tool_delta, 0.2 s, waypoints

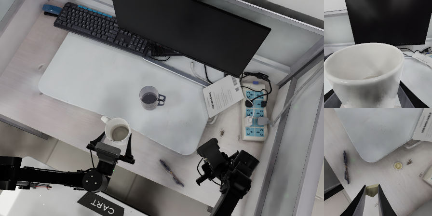R 170 972 91, -26 87 41, 84 -1 54, 20. L -146 926 178, 32 1 95, 95 5 -32, 80. Camera 1147, 0 96 28, 100 0 0

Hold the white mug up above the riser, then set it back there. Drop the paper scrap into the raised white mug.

R550471472509507488480 L514500500500502492459
